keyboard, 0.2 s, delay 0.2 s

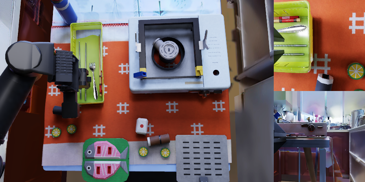R 209 841 -158, 1 0 100, 0 100 0, 3. L -208 800 174, 0 100 1, -100 0 -4, 15. Camera 843, -2 98 19, 100 2 0

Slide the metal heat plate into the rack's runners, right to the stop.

R> a2 r42 w5 x3
